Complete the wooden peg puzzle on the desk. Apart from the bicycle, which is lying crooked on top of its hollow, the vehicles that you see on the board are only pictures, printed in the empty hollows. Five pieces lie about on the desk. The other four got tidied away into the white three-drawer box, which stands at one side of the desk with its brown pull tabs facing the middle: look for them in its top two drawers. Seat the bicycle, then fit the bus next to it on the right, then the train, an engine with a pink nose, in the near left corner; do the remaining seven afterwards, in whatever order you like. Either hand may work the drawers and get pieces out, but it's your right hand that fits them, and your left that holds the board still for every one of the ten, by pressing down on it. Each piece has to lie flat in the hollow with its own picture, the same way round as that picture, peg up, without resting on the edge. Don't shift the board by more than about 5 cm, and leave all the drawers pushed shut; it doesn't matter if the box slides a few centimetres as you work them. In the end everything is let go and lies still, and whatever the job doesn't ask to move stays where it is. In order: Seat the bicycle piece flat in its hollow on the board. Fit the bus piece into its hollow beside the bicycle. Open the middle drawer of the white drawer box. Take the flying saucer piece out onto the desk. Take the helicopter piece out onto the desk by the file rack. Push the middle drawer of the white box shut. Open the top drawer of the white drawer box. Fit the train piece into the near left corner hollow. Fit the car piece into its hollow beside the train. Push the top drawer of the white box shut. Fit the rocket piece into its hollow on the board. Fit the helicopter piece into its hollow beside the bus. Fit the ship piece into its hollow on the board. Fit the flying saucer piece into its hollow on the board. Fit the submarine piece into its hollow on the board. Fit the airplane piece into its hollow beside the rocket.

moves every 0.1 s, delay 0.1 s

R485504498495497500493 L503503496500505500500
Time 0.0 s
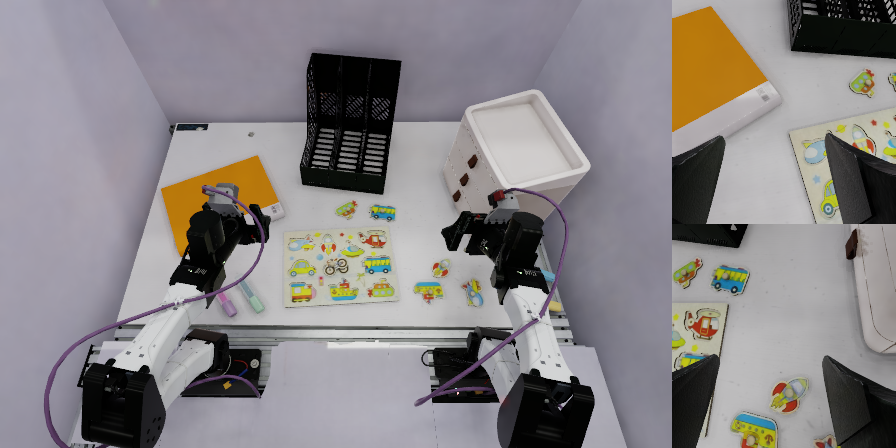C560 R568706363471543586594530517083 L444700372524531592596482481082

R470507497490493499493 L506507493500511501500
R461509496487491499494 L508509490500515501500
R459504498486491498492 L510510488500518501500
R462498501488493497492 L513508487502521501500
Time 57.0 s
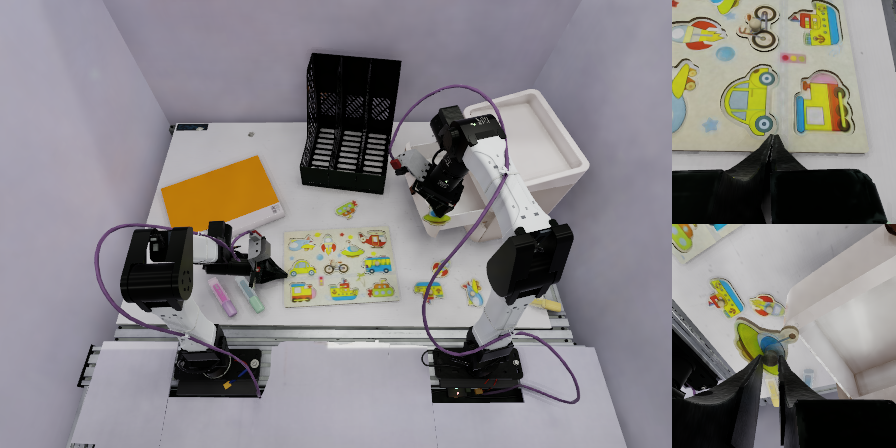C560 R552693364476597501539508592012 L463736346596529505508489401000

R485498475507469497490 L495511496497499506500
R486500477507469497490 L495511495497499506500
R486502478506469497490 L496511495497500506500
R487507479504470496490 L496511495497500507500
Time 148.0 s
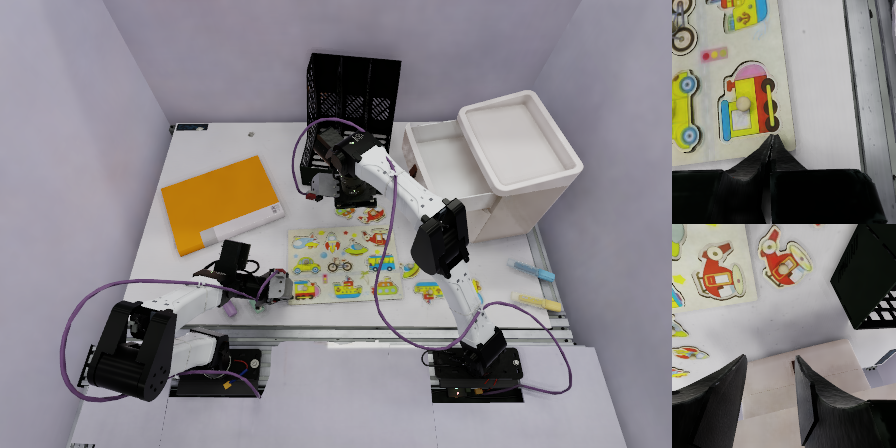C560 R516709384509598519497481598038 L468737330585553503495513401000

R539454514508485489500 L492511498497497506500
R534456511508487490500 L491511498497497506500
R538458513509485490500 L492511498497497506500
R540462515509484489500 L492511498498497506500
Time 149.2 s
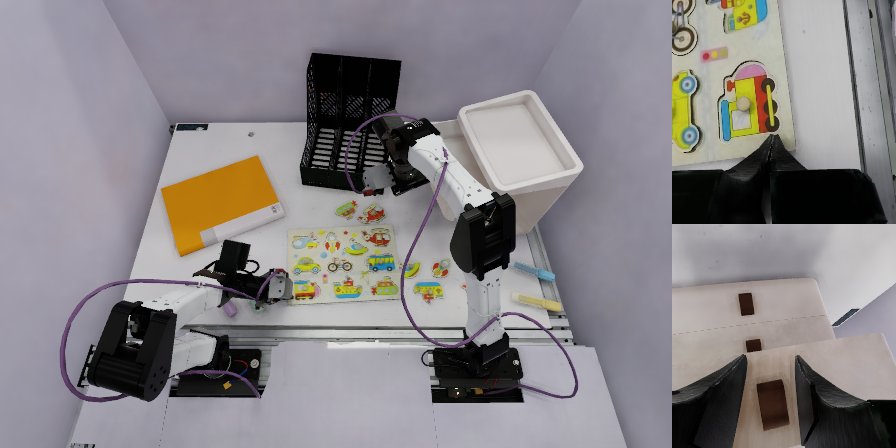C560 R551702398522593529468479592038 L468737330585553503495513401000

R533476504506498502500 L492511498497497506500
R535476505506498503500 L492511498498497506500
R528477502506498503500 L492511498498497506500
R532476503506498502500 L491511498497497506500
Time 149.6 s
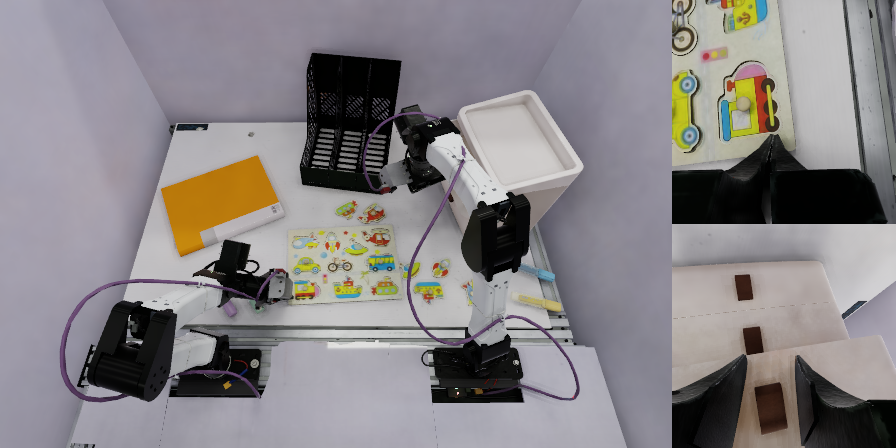C560 R562702400522593529468479592038 L468737330585553503495513401000

R532476503506498502500 L492511498497497506500
R529477502506497502500 L492511498497497506500
R527476502506498502500 L492511498498497506500
R522476501506497502500 L492511498498497506500
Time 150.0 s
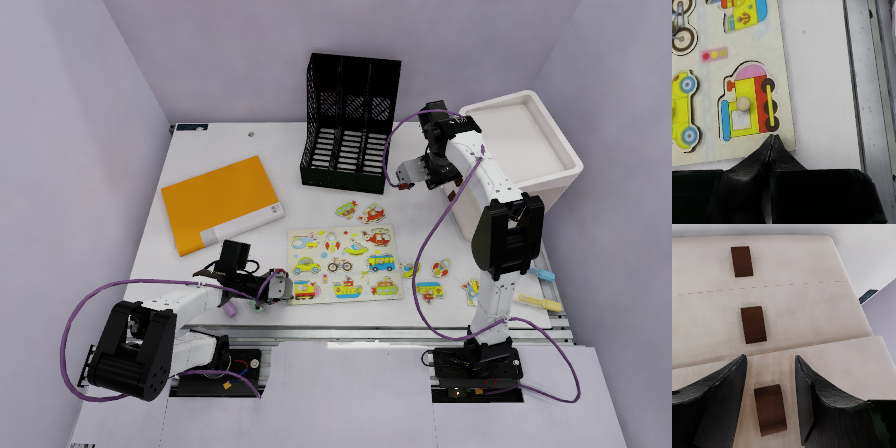C560 R571702402522593530468478592038 L468737330585553503495513401000

R517476500506497502500 L491511498497497506500
R516476500507499500500 L492511498497497506500
R515476499507500499500 L492511498497497506500
R505475497507501498500 L492511498497497506500
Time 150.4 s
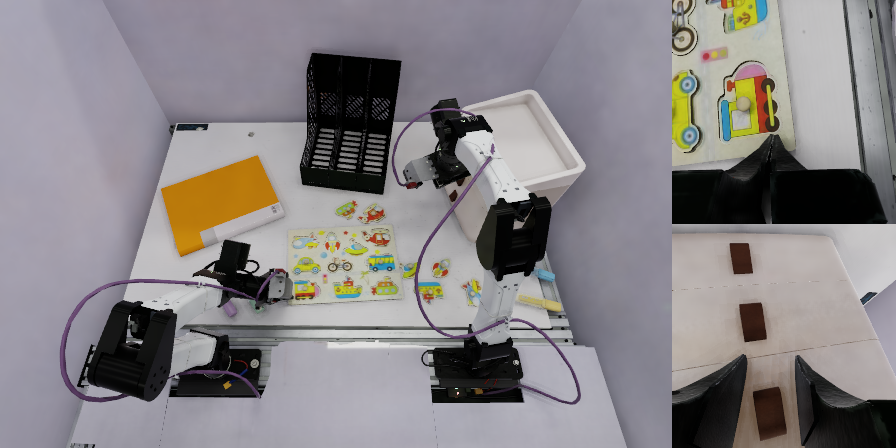C560 R575702403518594530466478591038 L468737330585553503495513401000

R497474494507501498500 L491511498497497506500
R492473493507502498500 L492511498498497506500
R493473493507502498500 L492511498497497506500
R492473493506502498500 L492511498497497506500
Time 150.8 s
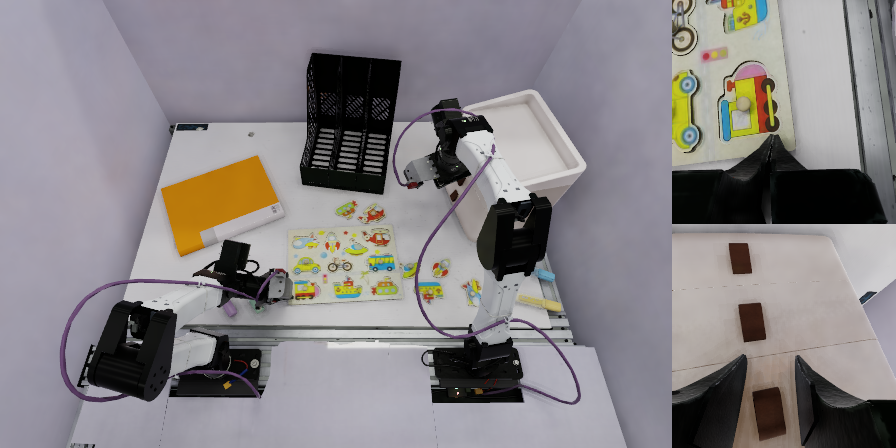C560 R576702403518594530465478591038 L468737330585553503495513401000

R489474492506502500500 L492511498497497506500
R487474492506502500500 L492511498498497506500
R486474491506502501500 L492511498498497506500
R487473491506502501500 L491511498497497506500
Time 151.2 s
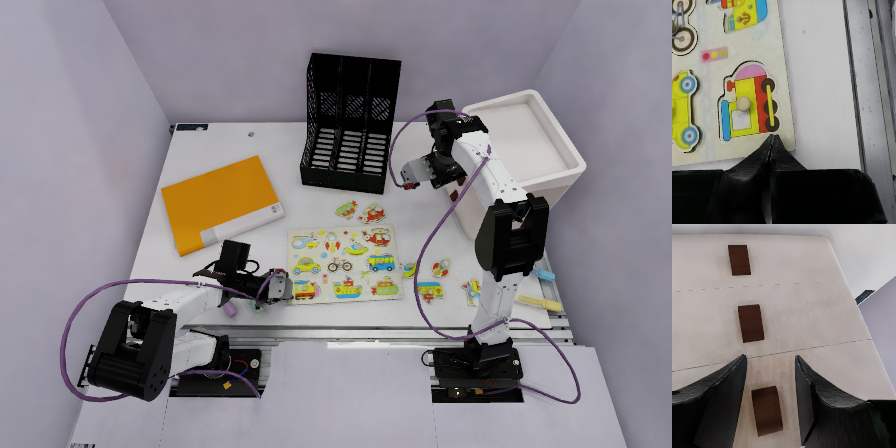C560 R573702403520593531465478591038 L468737330585553503495513401000

R487473492506502501500 L491511498497497506500
R490473492506502501500 L492511498497497506500
R492473493506502501500 L492511498498497506500
R494473494506502501500 L492511498498497506500
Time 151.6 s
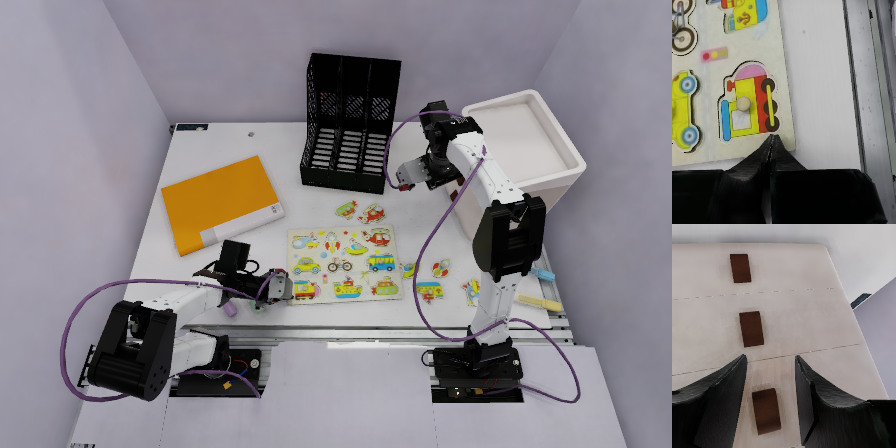C560 R571702402520593530465478591038 L468737330585553503495513401000

R496473494506502501500 L491511498497497507500
R496473494506502501500 L492511498497497506500
R496473495506502501500 L492511498497497506500
R496474495506501501500 L492511498498497506500
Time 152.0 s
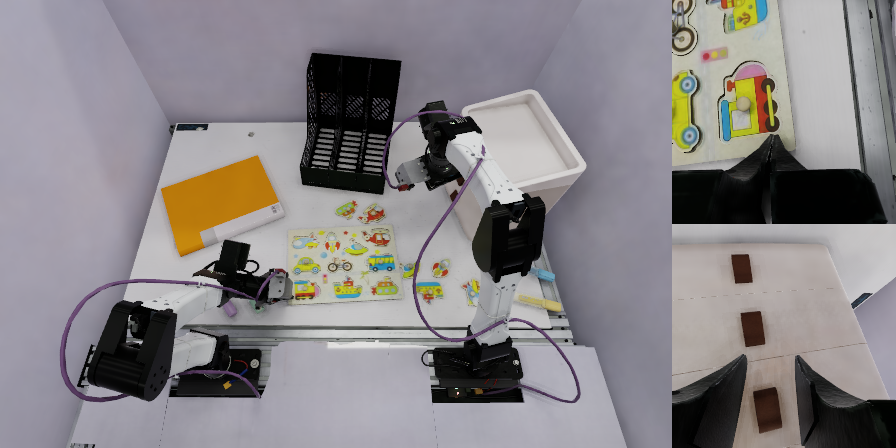C560 R571702402520593530465478591038 L468737330585553503495513401000

R498478496505501501500 L491511498497497507500
R500487497503501501500 L491511498498497507500
R501498499 L492511498498497506500
R501506501 L492511498498497506500
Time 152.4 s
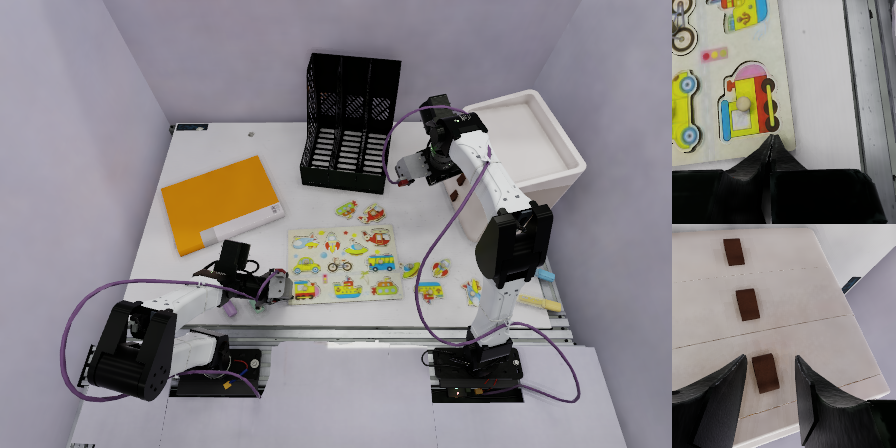C560 R569693401520591536467471590038 L468737330585553503495513401000

R500507501 L491511498497497507500
R500507501 L491511498497497507500
R500507501 L492511498497497506500
R500507501 L492511498498497506500
R500507501 L492511498498497506500
R500507501 L492511498498497507500
R500506501 L491511498497497507500
R500506501 L491511498498497506500
R500504501 L491511498498497506500
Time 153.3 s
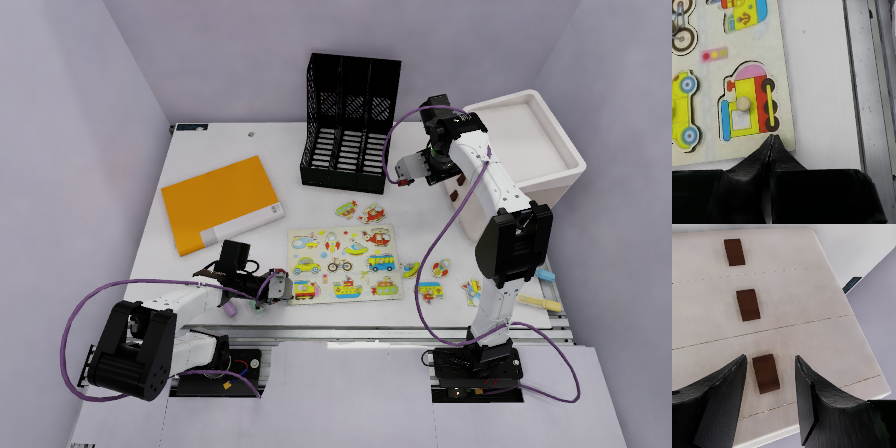C560 R569694401520591536467472590038 L468737330585553503495513401000

R500502500 L492511498497497507500
L492511498497497507500
L491511498497497507500
L491511498498497506500
R499507486498506502500 L491511498498497506500
R497513472497512505500 L492511498497497506500
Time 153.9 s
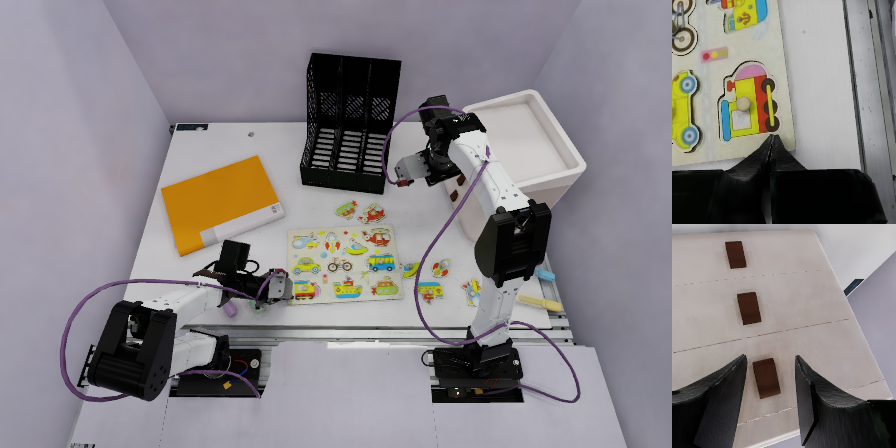C560 R569695401520592535467473590038 L468737330585553503495513401000

R497513471496513505500 L492511498497497507500
R494511465498515506500 L491511498497497507500
R493506464501517508500 L491511498498497506500
R494506464501516508500 L491511498498497506500
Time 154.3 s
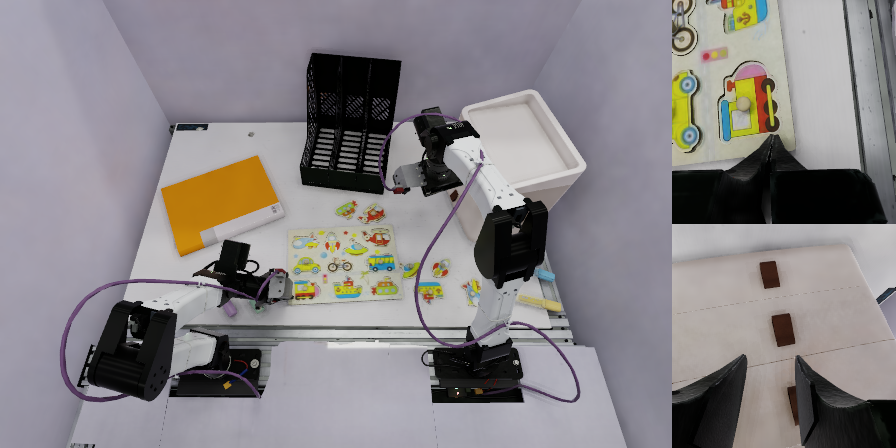C560 R569703393522594526479479595038 L468737330585553503495513401000

R492508464501517509496 L492511498497497507500
R491510465502518510500 L492511498497497506500
R491511467502517509500 L492511498498497506500
R491513466502518510500 L491511498498497507500
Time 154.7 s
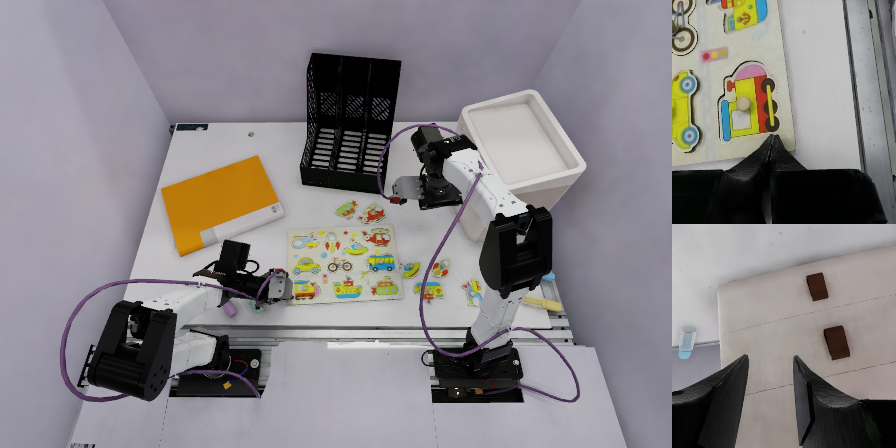C560 R569708382521596519495482598035 L468737330585553503495513401000

R490513466503519510500 L492511498497497507500
R490512469503517510500 L492511498497497506500
R489514467503518510495 L491511498498497506500
R488515467504518511495 L491511498498497507500
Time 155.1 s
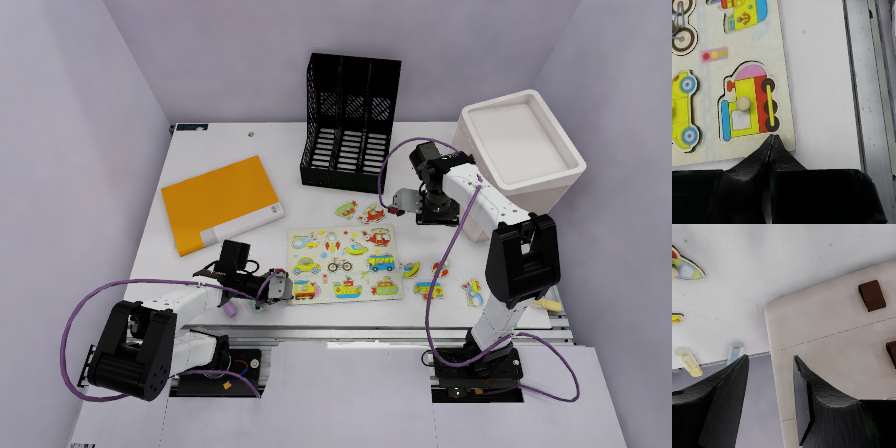C560 R568714371519597514512484598034 L468737330585553503495513401000

R490514469504517510500 L492511498497497507500
R489516469504517511500 L492511498497497507500
R489516473504517511500 L491511498497497506500
R489517473504516510500 L491511498498497506500
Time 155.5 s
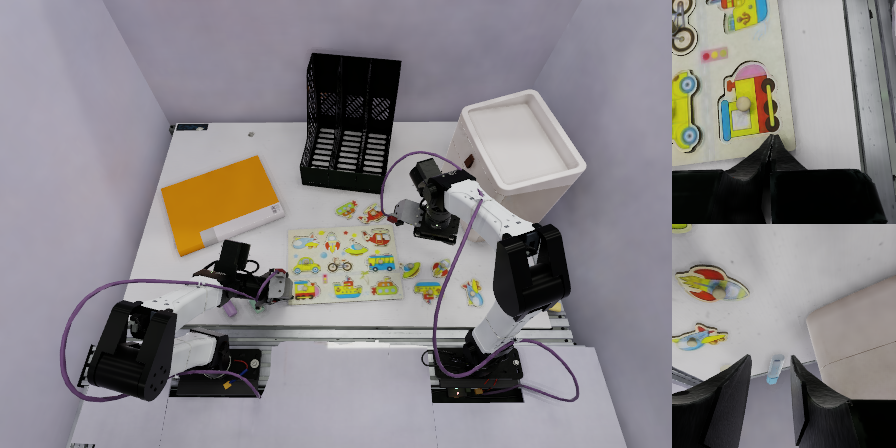C560 R566720362516598511527485595031 L468737330585553503495513401000

R489511481504512508500 L491511498498497507500
R490511489504509507500 L492511498498497507500
R491511495504506506500 L492511498497497507500
R493513496504505505500 L491511498497497507500
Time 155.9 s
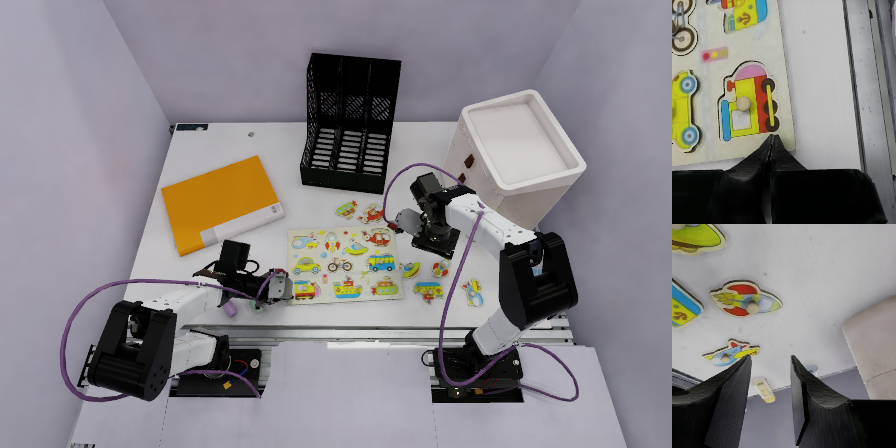C560 R565726354512599510540486591031 L468737330585553503495513401000

R493511496503503505500 L491511498498497507500
R493509498503502504500 L491511498498497506500
R493506499503502504500 L492511498497497506500
R493506498503502504500 L492511498497497507500
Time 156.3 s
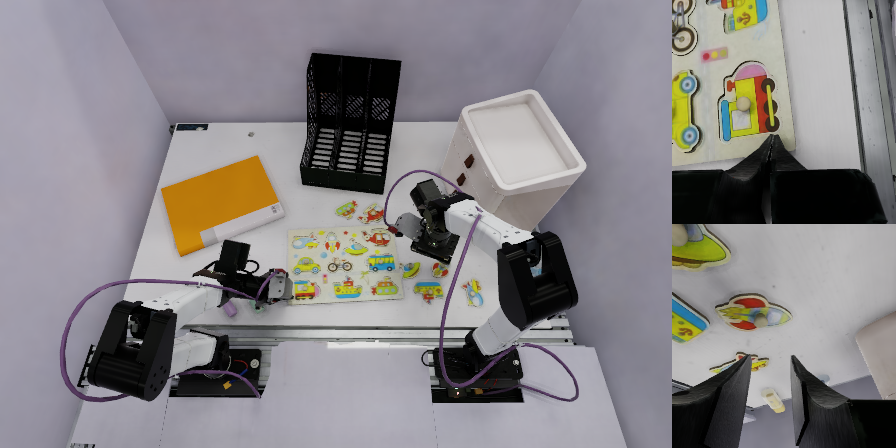C560 R565730353511599510543486589031 L468737330585553503495513401000

R494507497502502504500 L492511498497497507500
R494508496502501503500 L492511498498497507500
R494505498502501503500 L491511498498497507500
R495502499502500503500 L491511498498497507500
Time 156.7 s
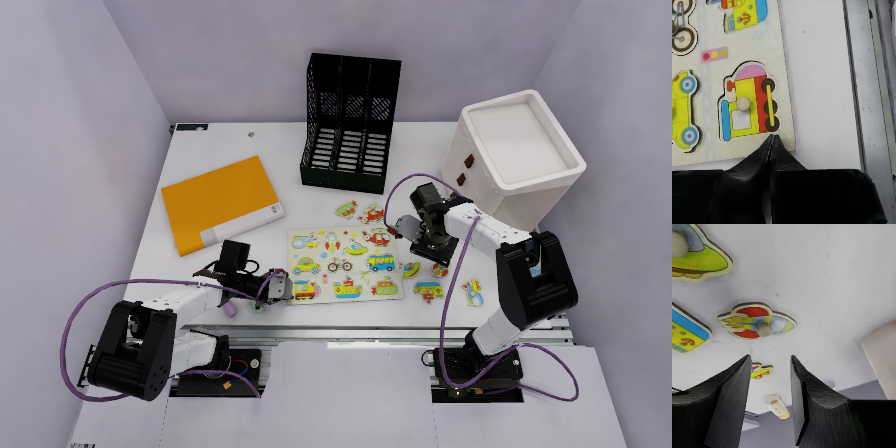C560 R564733352510599511545486588031 L468737330585553503495513401000

R495500500502500503500 L491511498498497507500
R496499499 L491511498497497506500
R496499498 L491511498497497506500
R496499497 L492511498497497506500
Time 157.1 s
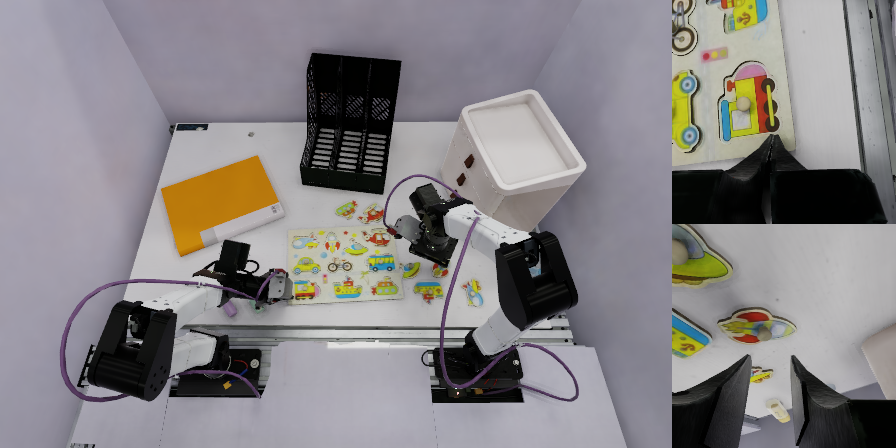C560 R564733353509599512545485588031 L468737330585553503495513401000

R497498498 L492511498498497507500
R497498500 L492511498497497507500
R498498501 L492511498497497507500
L491511498498497507500
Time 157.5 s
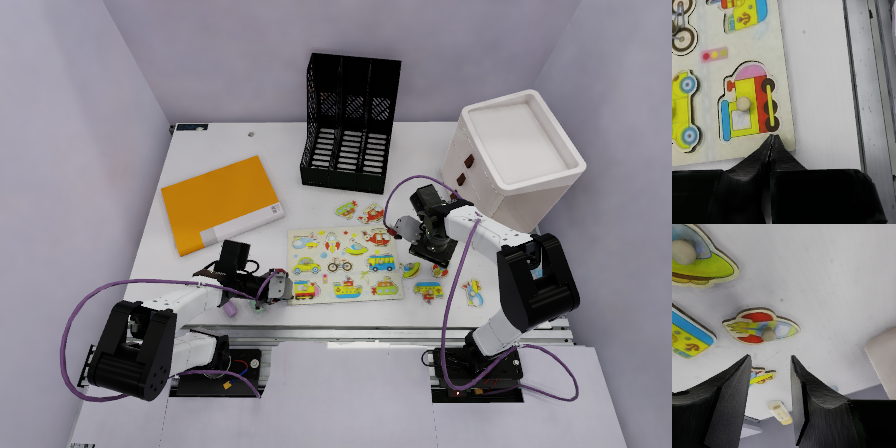C560 R563733352508599512546485588031 L468737330585553503495513401000

L491511498498497507500
L491511498498497507500
L491511498497497507500
R501507500 L491511498498497507500
R501515500 L491511498497497507500
R501518500 L492511498498497507500
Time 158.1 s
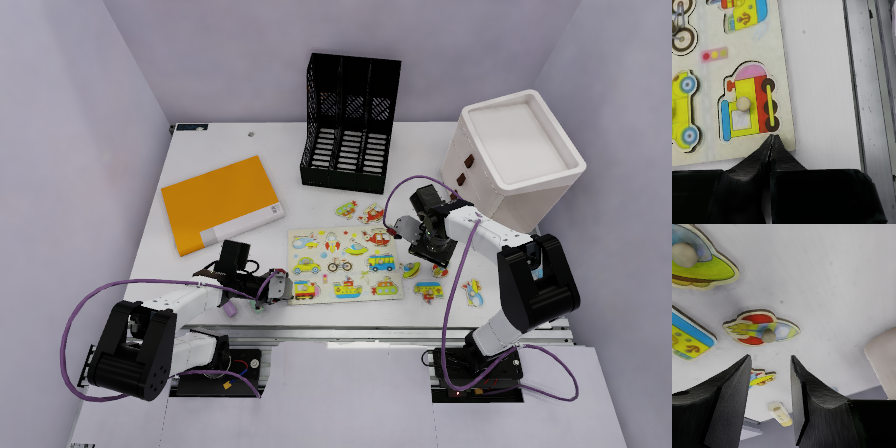C560 R563734352507599513546485588031 L468737330585553503495513401000

R501518502 L492511498497497507500
R500515504 L491511498497497507500
R500514503 L491511498498497507500
R501511501 L491511498498497507500
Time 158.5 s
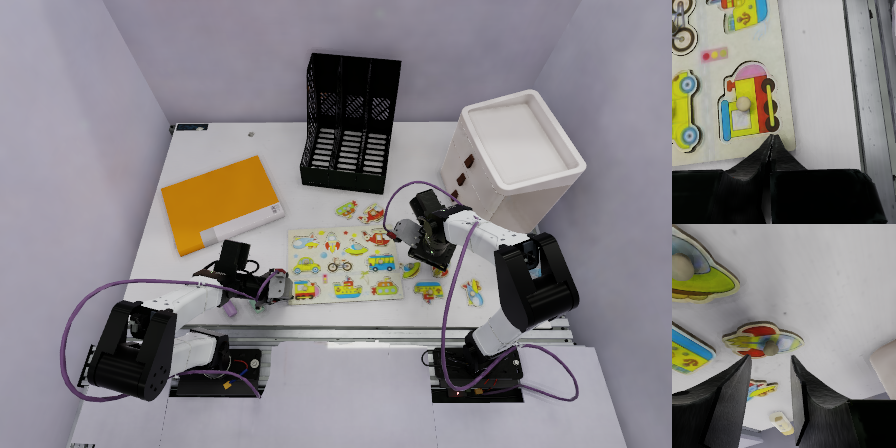C560 R563737352506599515546484588031 L468737330585553503495513401000

R501509500 L492511498497497507500
R501508500 L491511498497497507500
R501507499497500498500 L491511498498497507500
R502507499497500498494 L491511498498497507500
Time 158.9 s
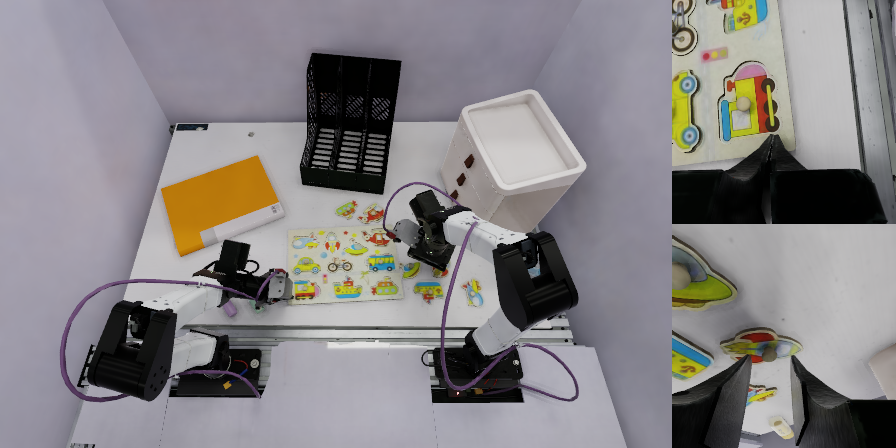C560 R563738353506599515546484587031 L468737330585553503495513401000

R502507498497500498494 L492511498497497507500
R502505499498500499495 L492511498497497507500
R501502500 L491511498498497507500
L491511498498497507500
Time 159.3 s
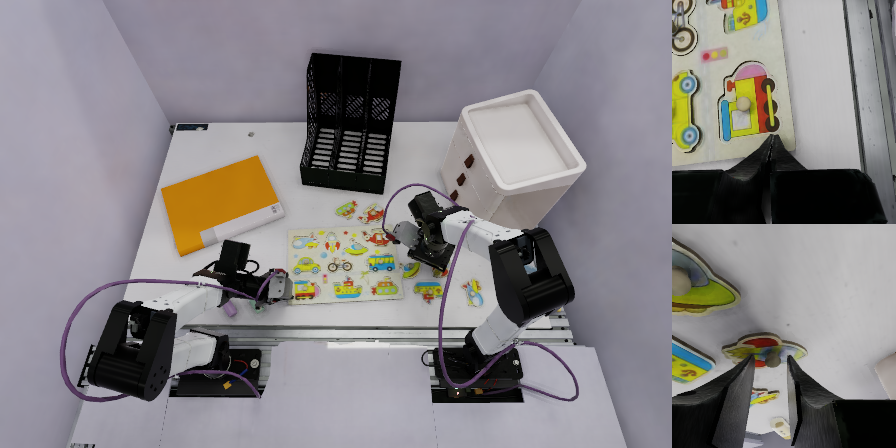C560 R563740352507599513546485588025 L468737330585553503495513401000

L491511498498497507500
L492511498497497506500
L491511498497497507500
L491511498498497507500
L492511498498497507500
L492511498497497507500
R500500501500500500475 L492511498497497507500
R501500501500500500475 L491511498498497507500
R500500501500500500485 L491511498498497507500
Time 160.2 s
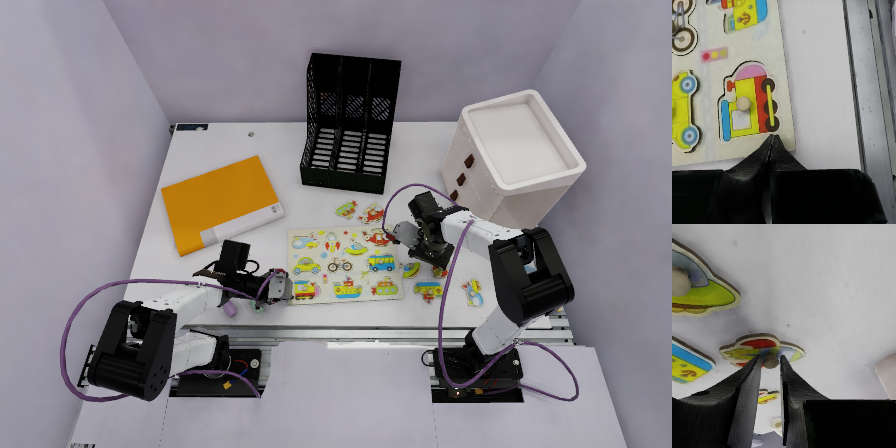C560 R563740352507599513546485588013 L468737330585553503495513401000

R500499501500500500489 L491511498498497507500
R500499501500500500489 L491511498497497507500
R500499501500500500489 L491511498497497507500
R500486500 L491511498498497507500
R500472500 L492511498497497506500
R486460503500496500490 L492511498497497507500
R472451507501492500490 L492511498497497507500
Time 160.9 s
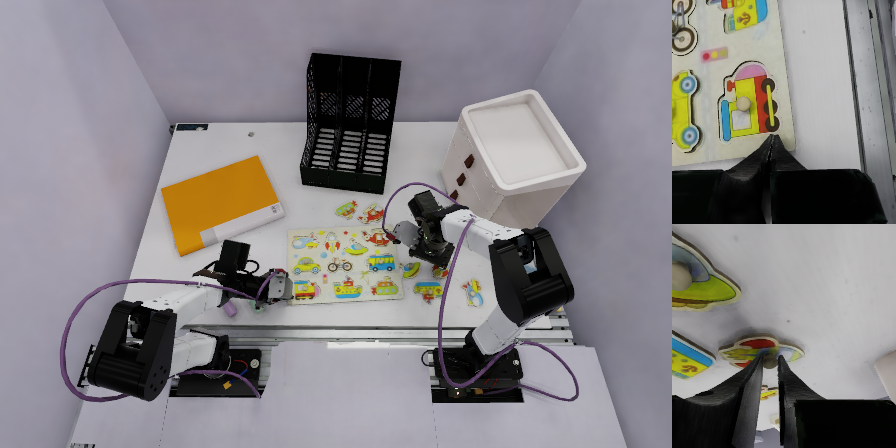C560 R563738352508599511545486588012 L468737330585553503495513401000

R460459508501488501490 L491511498498497507500
R455473505500486500490 L491511498498497507500
R458487502498487499490 L491511498498497507500
R471495499497491498490 L491511498497497507500
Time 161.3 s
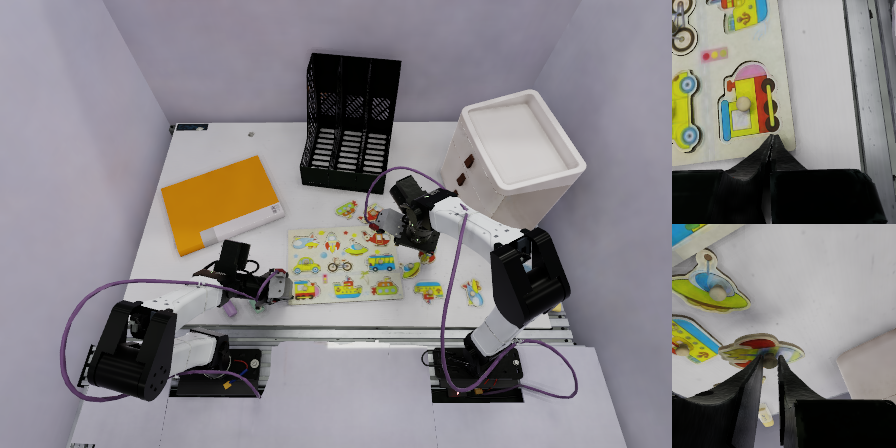C560 R552727357504599516535483592012 L468737330585553503495513401000

R470495502498491499490 L491511498497497507500
R467491505500491500490 L491511498497497507500
R457490509500488500490 L492511498498497507500
R465491506500490500490 L491511498497497507500
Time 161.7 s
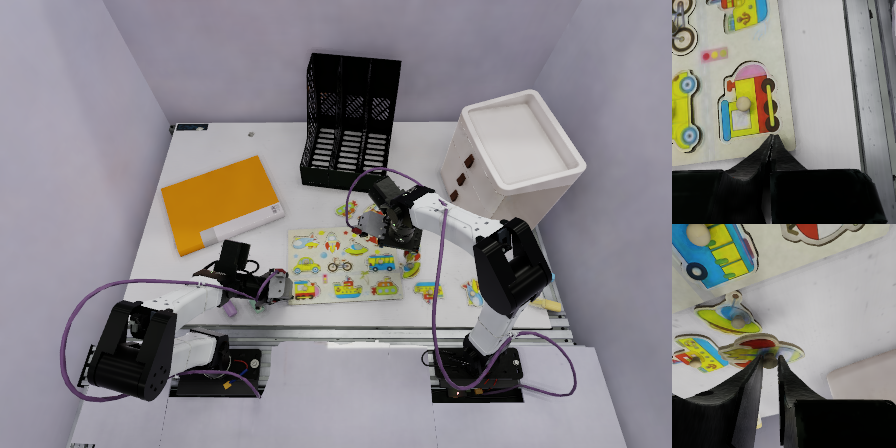C560 R541728359504599514523486596012 L468737330585553503495513401000

R466492505500489499490 L492511498497497507500
R467491504500489499490 L491511498498497507500
R459490508500486499490 L491511498498497507500
R466491506500488500490 L491511498498497507500
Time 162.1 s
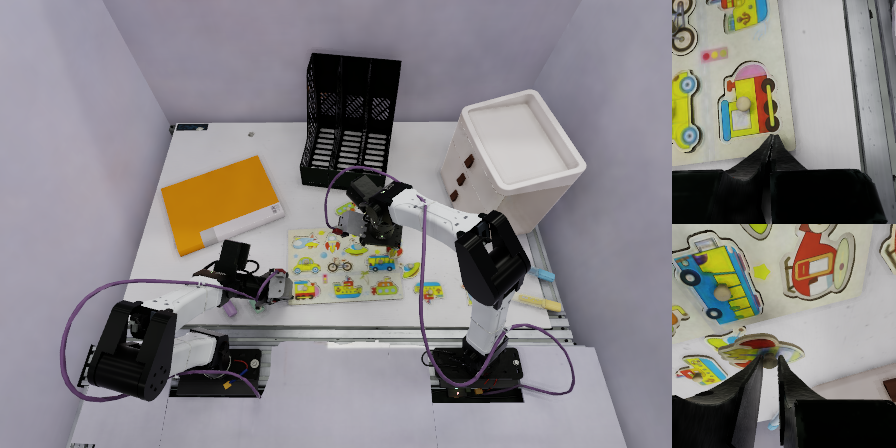C560 R531727361503599514515486598012 L468737330585553503495513401000

R467492505500487499490 L491511498497497507500
R467492505499487499490 L492511498497497507500
R459491507499484499490 L492511498498497507500
R466492504500487499490 L492511498497497506500
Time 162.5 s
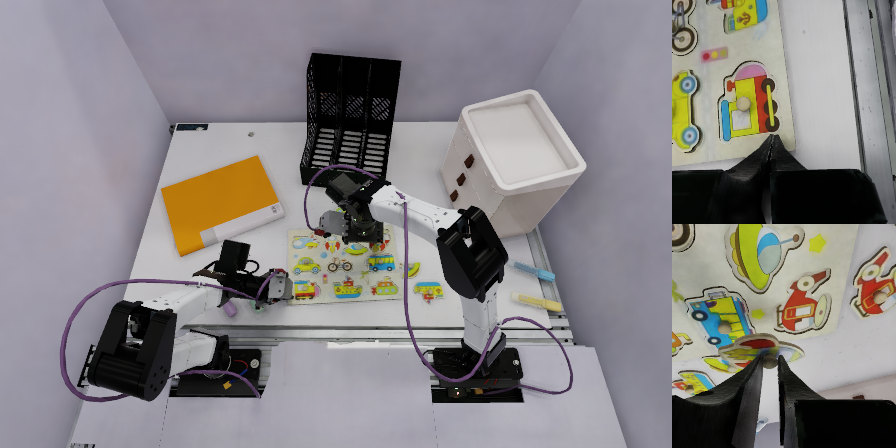C560 R518727365500599515502485599012 L468737330585553503495513401000

R468492502499486499490 L491511498498497507500
R467491502499486499490 L491511498498497507500
R459490506499484499490 L491511498497497507500
R467491503499487499490 L491511498497497507500
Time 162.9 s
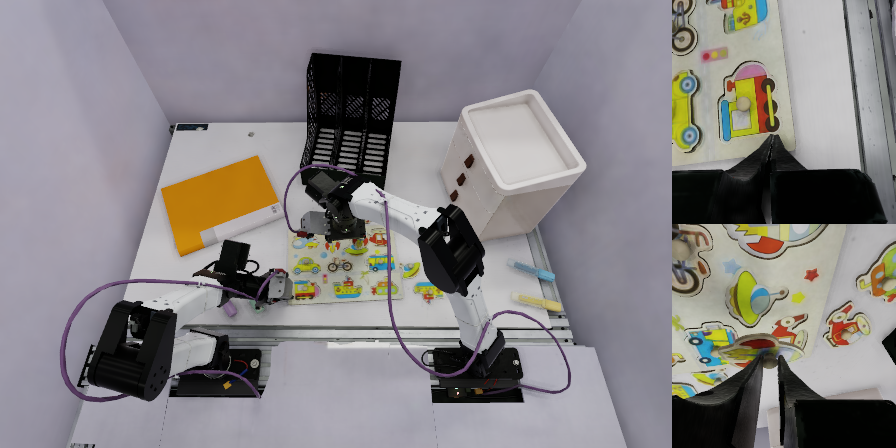C560 R506726368499599516490484598012 L468737330585553503495513401000

R467495501498486499490 L491511498498497507500
R471496500498487498490 L492511498497497507500
R468496502498486499490 L492511498497497507500
R473497499498488499490 L491511498498497507500
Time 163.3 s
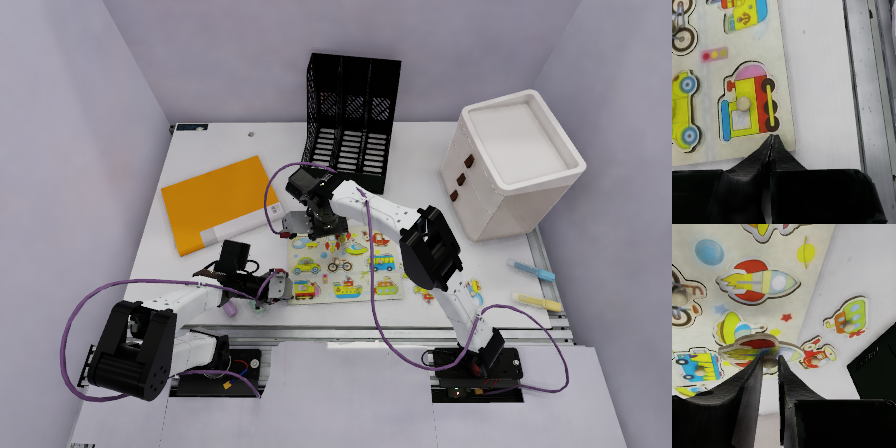C560 R495727371497599516479484596012 L468737330585553503495513401000

R484503495498490498490 L491511498498497507500
R493506494498493498490 L491511498498497507500
R497508495498495499490 L491511498497497507500
R497509496499496499490 L491511498497497507500
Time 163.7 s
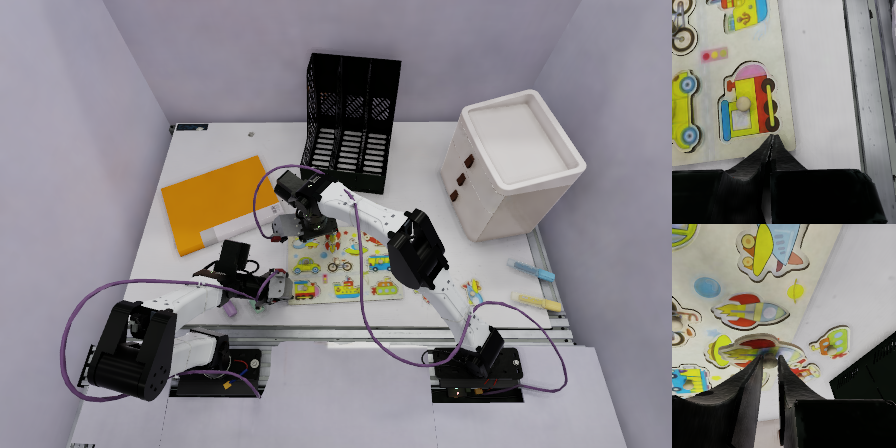C560 R489729372496599515472485595012 L468737330585553503495513401000

R496510496499497500490 L492511498498497507500
R496511496499497500490 L492511498498497507500
R497512495499497500490 L491511498497497507500
R497512495499497500490 L491511498498497507500
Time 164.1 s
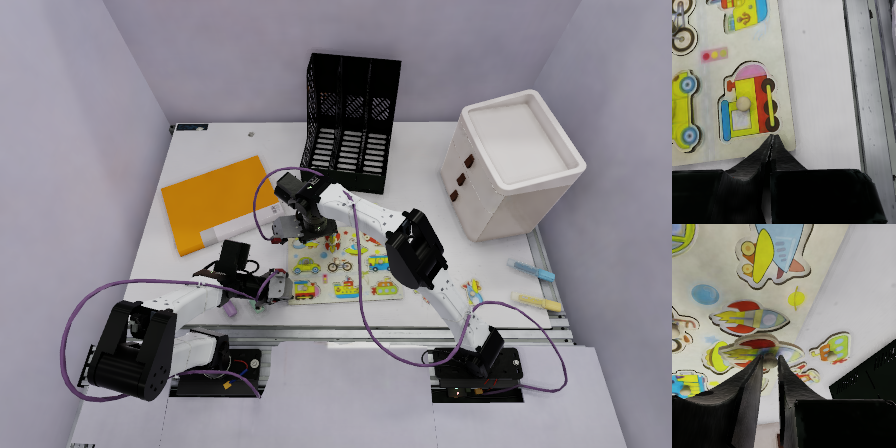C560 R489731372496599515471485595012 L468737330585553503495513401000

R497512495499497500490 L491511498498497507500
R496507496 L492511498497497507500
R496505496 L491511498497497507500
R497503495 L491511498498497507500
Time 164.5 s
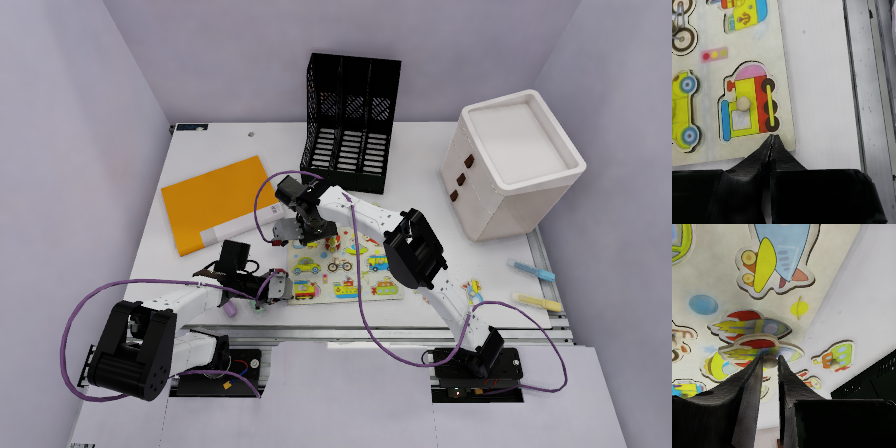C560 R489734372496599515471485595012 L468737330585553503495513401000

R498502494 L491511498498497507500
R498502494 L491511498497497507500
R498502494 L491511498497497507500
R498501495 L491511498498497507500
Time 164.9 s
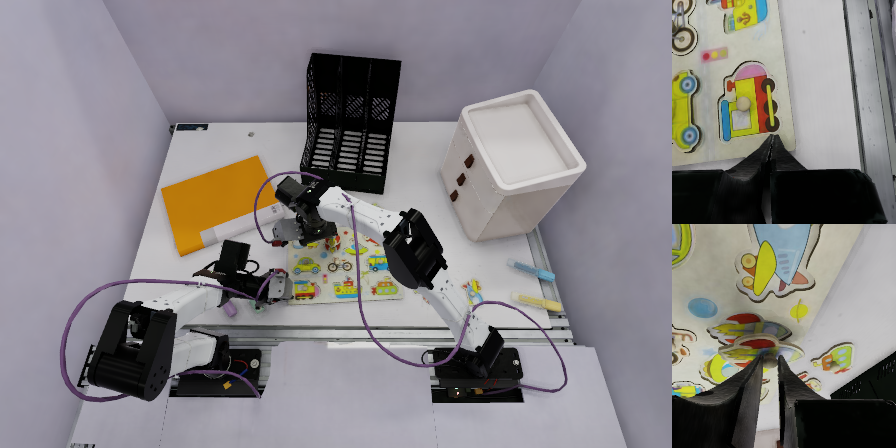C560 R489734372496599515471485594012 L468737330585553503495513401000

R499500496 L492511498498497507500
L492511498497497507500
R500498500 L491511498497497507500
R500497501 L491511498498497507500
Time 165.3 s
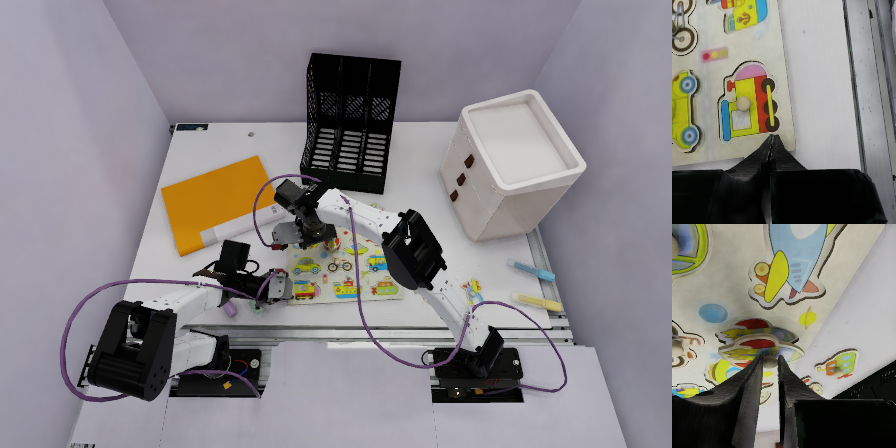C560 R489735371497599513469486594012 L468737330585553503495513401000

R500497501 L491511498498497507500
R500497501 L492511498498497507500
R500497501 L491511498497497507500
R500496501 L491511498497497507500
R500497501 L491511498498497507500
R500497501 L492511498498497507500
R500497501 L492511498497497507500
R500497501 L491511498497497507500
R500497501 L491511498498497507500
R500497501 L491511498498497507500
R500497501 L491511498497497507500
R500497501 L491511498497497507500
R500497501 L491511498497497507500
R500497501 L492511498497497507500
R500497501 L491511498497497507500
R500500500 L492511498498497506500
R500503499500499500490 L491511498497497507500
R500504498 L492511498497497507500
R500505498 L492511498497497507500
R499505499 L491511498497497507500
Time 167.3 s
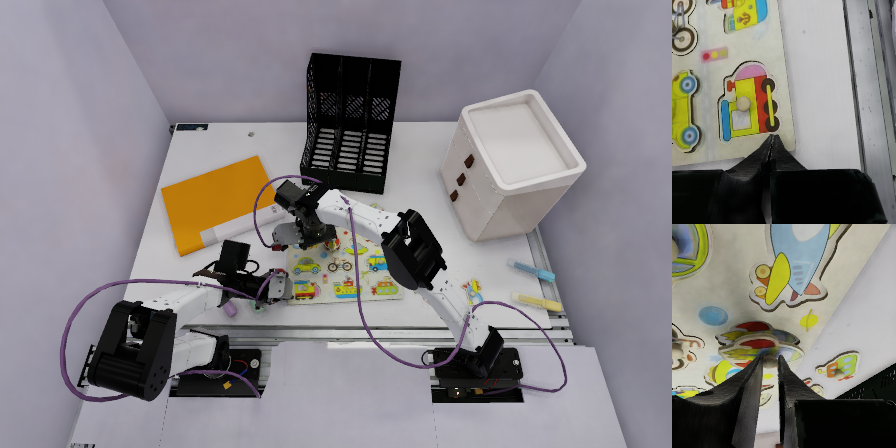C560 R489736370497599513469487594012 L468737330585553503495513401000

R498504500 L491511498498497507500
R498504500 L491511498498497507500
R499504499 L492511498497497507500
R500504499 L491511498497497507500
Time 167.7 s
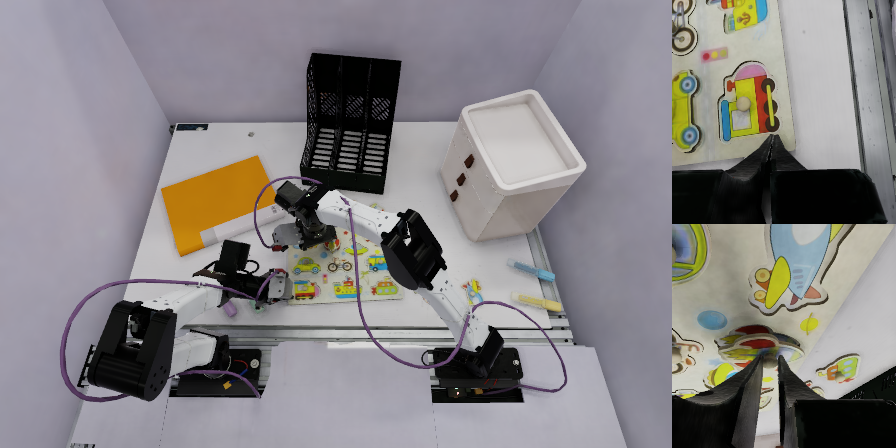C560 R488737371496599513469486594012 L468737330585553503495513401000

R500503498 L491511498497497507500
R500502498 L491511498497497507500
R499502499 L491511498497497507500
L492511498498497507500
